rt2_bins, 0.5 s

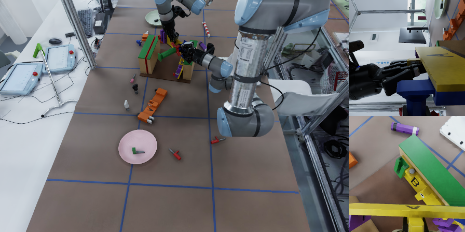R 434 -15 226, -20 -17 -97, -64 77 0, 21. L 392 89 255, 82 -58 -1, 0 1 -100, 26. Camera 377 1112 1026, 3 -58 -82, -100 -4 0

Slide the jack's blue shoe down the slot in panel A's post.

0 128 128 128 128 128 128 254 128 128 125 129 128 128 254
